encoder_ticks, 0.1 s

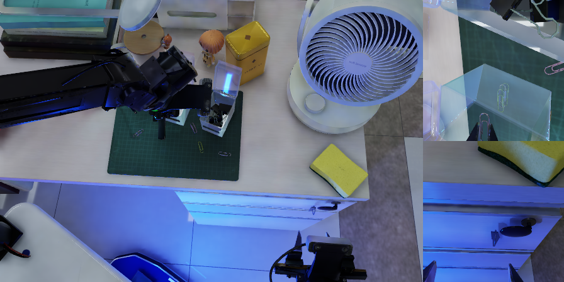R joints -2 115 23 60 -28 -15, 367 -227 -13, 74 45 -50, 51 -86 -2, 53. L joints -23 116 86 -40 -18 42, 435 177 61, 40 14 -91, -79 -46 -42, 6. Camera 219 -117 735, 26 23 -94, 57 -82 -5
2022,3360,2308,2735,1730,1881,53,1791,3364,3027,1595,1845,2522,6

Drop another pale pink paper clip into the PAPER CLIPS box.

2022,3360,2308,2735,1730,1881,53,1791,3357,3026,1599,1848,2524,0
